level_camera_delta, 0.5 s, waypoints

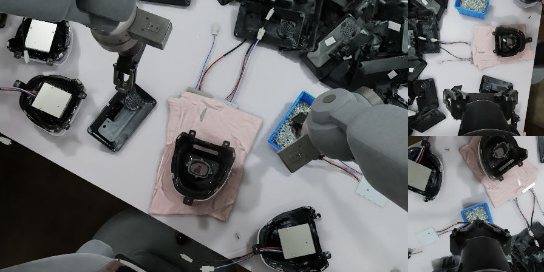R 200 859 181, 1 99 16, -56 -13 82, 2. L -119 788 310, 7 100 2, -36 5 -93, 101. Camera 950, 0 98 21, 100 0 0

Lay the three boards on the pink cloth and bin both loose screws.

R510517515501495500498 L500500500500500500501
